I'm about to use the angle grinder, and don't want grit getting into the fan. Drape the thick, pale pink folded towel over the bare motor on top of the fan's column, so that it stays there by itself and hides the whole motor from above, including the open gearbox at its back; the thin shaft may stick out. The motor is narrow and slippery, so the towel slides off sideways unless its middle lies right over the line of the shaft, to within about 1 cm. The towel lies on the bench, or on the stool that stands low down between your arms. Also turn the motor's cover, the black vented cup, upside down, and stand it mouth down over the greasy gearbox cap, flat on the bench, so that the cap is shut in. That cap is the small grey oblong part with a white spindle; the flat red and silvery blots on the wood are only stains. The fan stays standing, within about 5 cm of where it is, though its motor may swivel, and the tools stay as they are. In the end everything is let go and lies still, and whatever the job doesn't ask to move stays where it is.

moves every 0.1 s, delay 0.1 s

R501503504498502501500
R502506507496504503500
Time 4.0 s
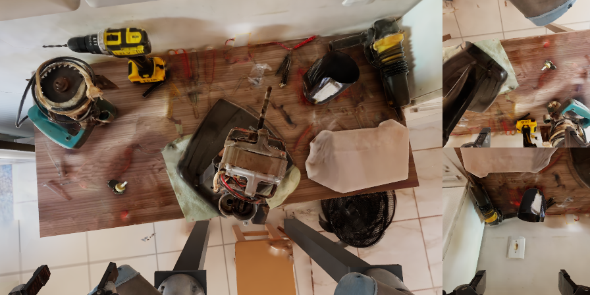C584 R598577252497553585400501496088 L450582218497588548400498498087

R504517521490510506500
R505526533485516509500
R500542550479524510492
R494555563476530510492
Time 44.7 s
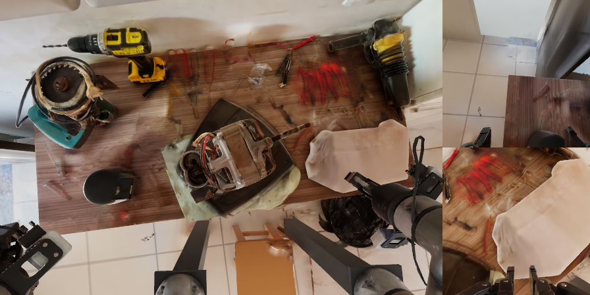C584 R585644246499596527581517444021 L408608210457590503483488598087

R573553499475526503505
R556541497481520502500
R542531496485515502500
R527520497490510501500
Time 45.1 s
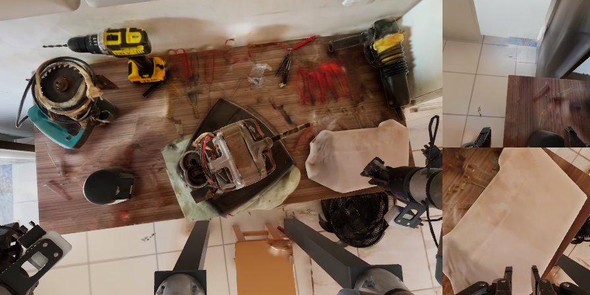C584 R603657246501600507566505425026 L408608210457590503483488598087

R516512498494506501500
R509506498497503500500
R504503499
R502502499
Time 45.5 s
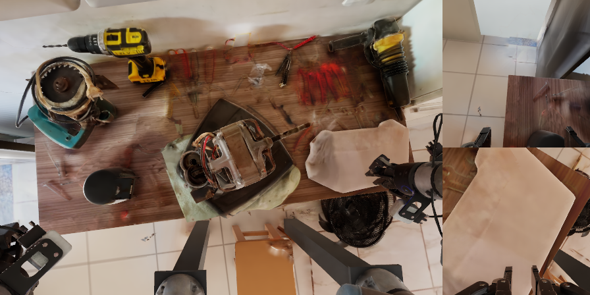C584 R608661246500600500561500421026 L408608210457590503483488598087

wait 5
R500502499
R500505500
R500512500
R501519501
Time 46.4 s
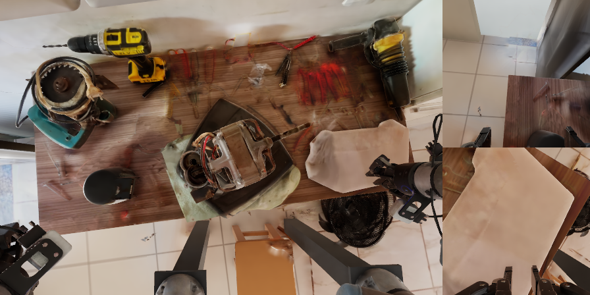C584 R609662246500600500561500421026 L408608210457590503483488598087

R501526501
R501532501
R501532501
R501530501
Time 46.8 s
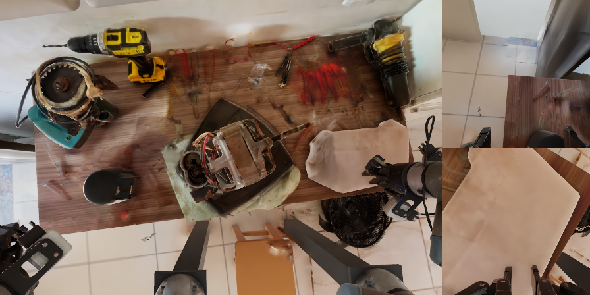C584 R609667246500600500561500421026 L408608210457590503483488598087

R501524501
R500518500
R500512500
R500508499
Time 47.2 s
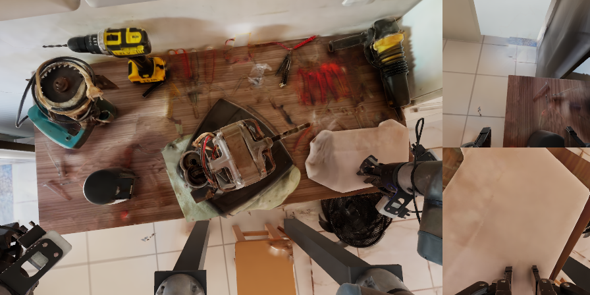C584 R609674246501600500561500421026 L408608210457590503483488598087

R500504499
R500502499
R499501500
R499501500500501501474
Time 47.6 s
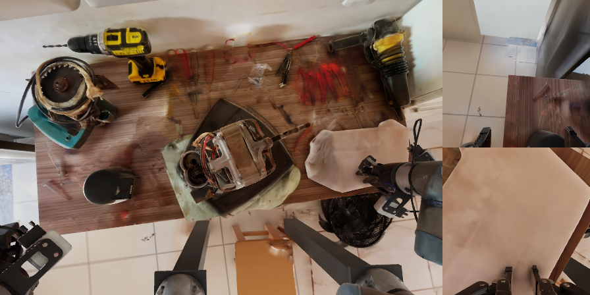C584 R609675246501600500561500421026 L408608210457590503483488598087

R499501500500501501474
R499501500500501501474
hold
R500501499499500500488
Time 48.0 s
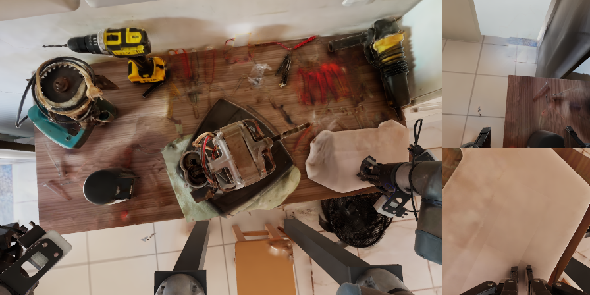C584 R609675246500600501560500420010 L408608210457590503483488598087

R500500499499500500490
R500500499499500500490
R500500499500500500490
hold
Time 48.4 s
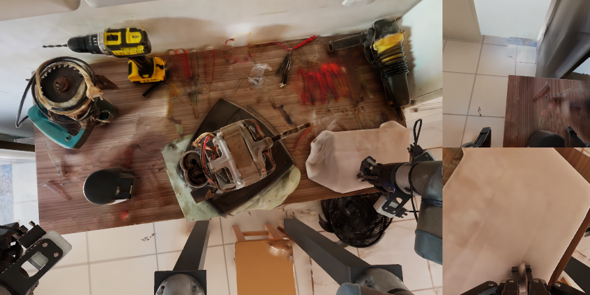C584 R609675246500600500560500420010 L408608210457590503483488598087

hold
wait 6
R499498501502499502490
R498496502505499504490
R496490504513498510490
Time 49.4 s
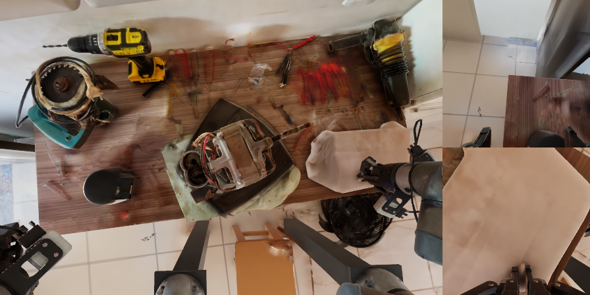C584 R609675246500600501560501420010 L408608210457590503483488598087

R495485507520498516490
R493478509528497522490
R492472512535496527490
R491467513537496528491
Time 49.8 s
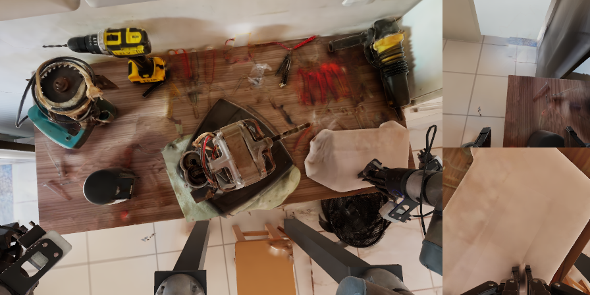C584 R608672247487598514560519422009 L408608210457590503483488598087

R491462514537496528491
R491457515533496524491
R490453515528497521491
R491448516521497515491
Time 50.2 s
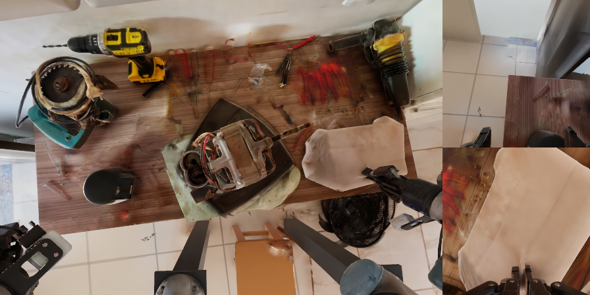C584 R606664250464585540554553435009 L408608210457590503483488598087

R490445515515498511491
R491448514510498507491
R493451513507498505491
R494461510505499503491
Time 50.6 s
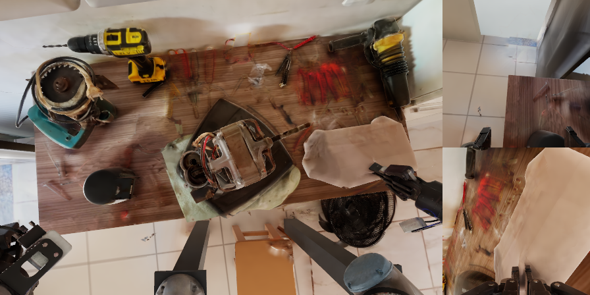C584 R603652253455574550548568445009 L408608210457590503483488598087

R495470507503499502491
R497480505
R498487503
R499492502
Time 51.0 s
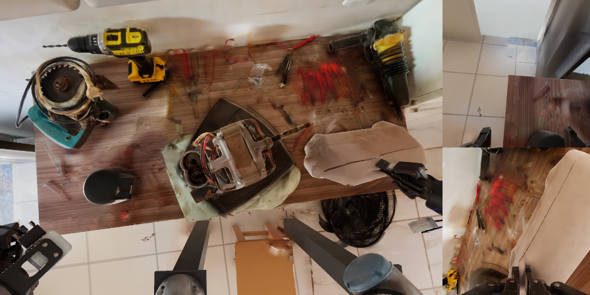C584 R602645255453571552547570447009 L408608210457590503483488598087

R499495502
R500496501
R500497501
R500498501
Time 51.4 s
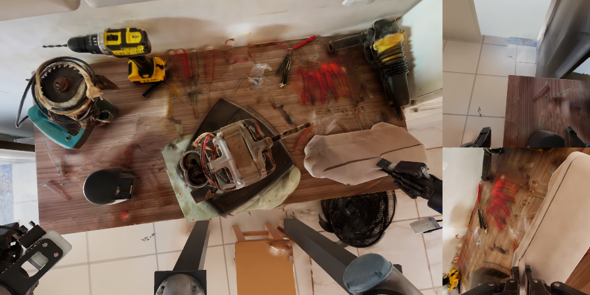C584 R602643255453571552547570447009 L408608210457590503483488598087

hold
hold
hold
hold
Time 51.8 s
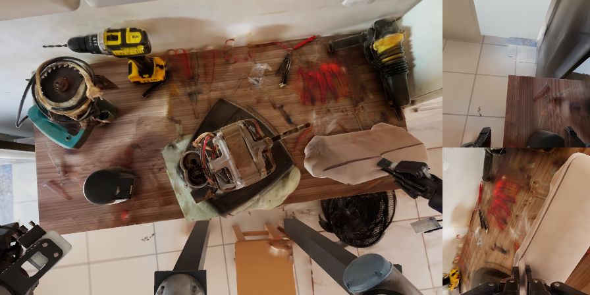C584 R602643255453571552547571447009 L408608210457590503483488598087

hold
R501503497499500497491
R502506495497501494491
R505513487492503485491
R507520480488505478491
R510528473484507469491
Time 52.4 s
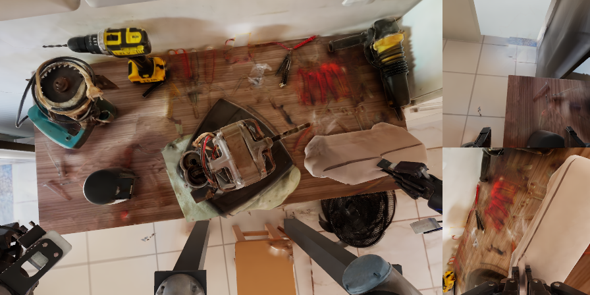C584 R602645254459576550552565444009 L408608210457590503483488598087

R512533467481509463491
R514536466480510459491
R515538467479511457491
R516541470479511456491
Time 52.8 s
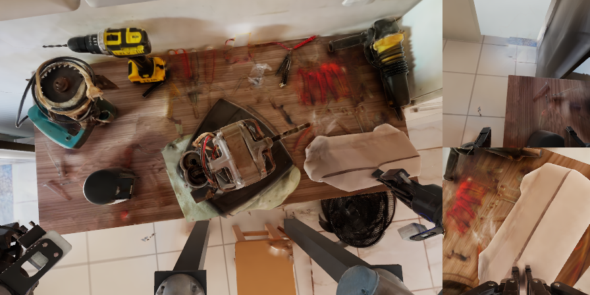C584 R605653246488592537564536432009 L408608210457590503483488598087

R516544473479511454491
R516545477479510453491
R515547479479510452491
R511536484485507459491
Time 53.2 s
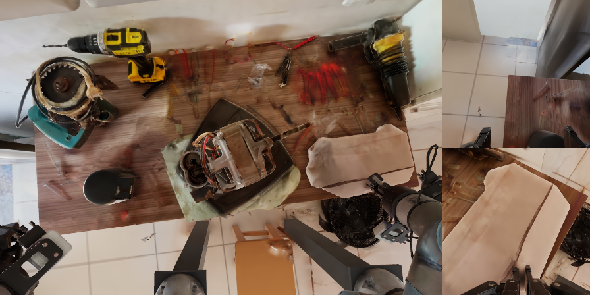C584 R608663240521596521564503424009 L408608210457590503483488598087

R507525488490505466491
R502505492497502473491
R499489494501501479491
R496476495505500483491
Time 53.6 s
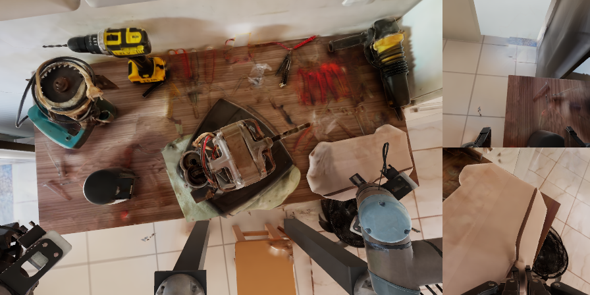C584 R610670236549586510557476421009 L408608210457590503483488598087

R495467496507499485491
R494466497507499488491
R495467498507498489491
R496474498506499492491
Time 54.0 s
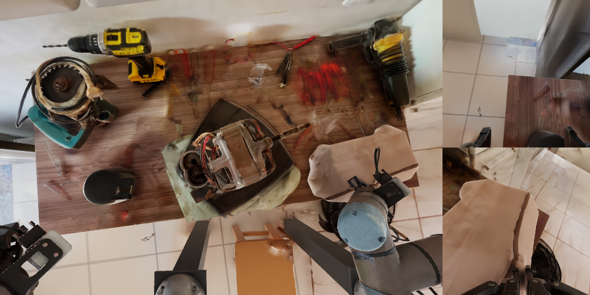C584 R609663235560579514554473421009 L408608210457590503483488598087

R497480499504499494491
R498487499503499496491
R499492499502500497491
R500495499
